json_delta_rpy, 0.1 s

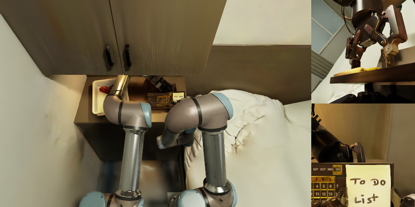R 646 -225 81, 90 7 -42, 7 -100 -1, 79. L 673 -221 69, -52 -76 -39, -38 62 -69, 1. Camera -87 -41 1088, 57 -2 -82, -2 -100 2

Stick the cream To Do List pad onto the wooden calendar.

{"right": {"grip": 1.00}, "left": {"grip": 0.46}}
